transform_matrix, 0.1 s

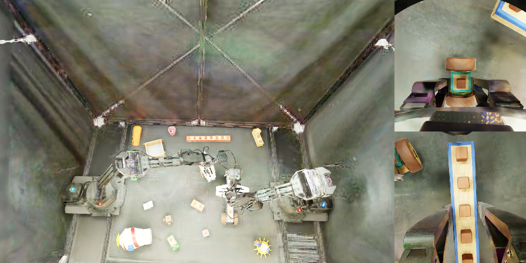R 59 -163 74, 53 -4 -85, -2 -100 3, 31. L 139 -54 33, 4 -22 -98, -92 -38 5, 31. Camera -219 11 1244, 44 0 -90, 3 -100 2
right matrix: 0.847 -0.018 0.532 0.059 0.003 -0.999 -0.039 -0.163 0.532 0.034 -0.846 0.074; gripper: 0.031
left matrix: 0.381 -0.924 0.036 0.139 -0.900 -0.379 -0.218 -0.054 0.215 0.051 -0.975 0.033; gripper: 0.031

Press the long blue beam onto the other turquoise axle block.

right matrix: 0.847 -0.017 0.532 0.063 -0.001 -1.000 -0.029 -0.156 0.532 0.024 -0.846 0.077; gripper: 0.000
left matrix: 0.373 -0.925 0.071 0.143 -0.896 -0.379 -0.233 -0.055 0.242 0.023 -0.970 0.043; gripper: 0.000
